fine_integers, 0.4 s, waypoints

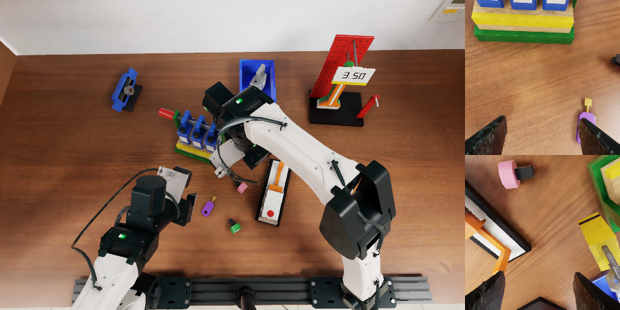R 331 -6 124, 10 -14 -99, 79 62 0, 55. L 237 167 82, 59 -27 -76, -36 -93 5, 57. Camera 56 36 790, 37 1 -93, -1 -100 -1
33067,-623,12392,13092,26834,-1184,5521,23681,16725,8183,27561,-4908,9924,5682

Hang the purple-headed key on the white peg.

23103,8682,8294,8935,28396,-900,5418,33693,28271,8630,25509,-3338,10415,5762
